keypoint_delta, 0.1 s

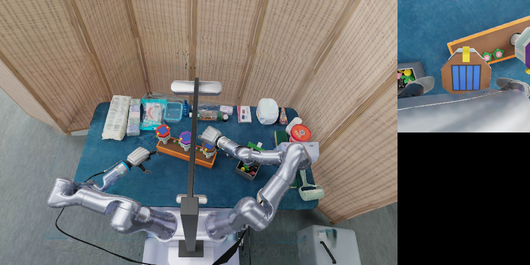R 90 1107 602, 3 100 -2, -79 3 61, 90, tips -17 77 138, -21 155 133, -28 82 85, -45 82 78, -63 85 72. L -205 1159 511, 69 71 -11, 45 -31 84, 89, tips 0 72 140, 10 153 148, 16 84 79, 34 89 74, 51 88 66. Camera 1331, 2 85 52, 100 -3 0

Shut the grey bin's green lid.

R514492518514493490512504509t500500500m500500500l500500500 L500500500502498505498502496t500501500i500499500l500500500
